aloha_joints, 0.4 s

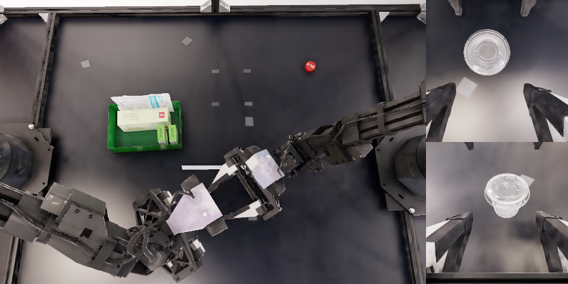R joints -5 24 45 -43 -53 15, -79 -11 43, -49 80 -35, 85 53 0, 56. L joints -25 14 17 20 51 -69, -121 55 74, 18 -27 -95, -84 -54 0, 59. Camera -131 -4 693, 27 1 -96, 0 -100 -1
[-0.436, 0.239, 0.290, 0.355, 0.896, -1.207, 0.98, -0.087, 0.413, 0.789, -0.757, -0.921, 0.259, 0.93]

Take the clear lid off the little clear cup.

[-0.439, 0.234, 0.280, 0.375, 0.899, -1.212, 1.00, -0.087, 0.414, 0.789, -0.757, -0.921, 0.260, 0.93]
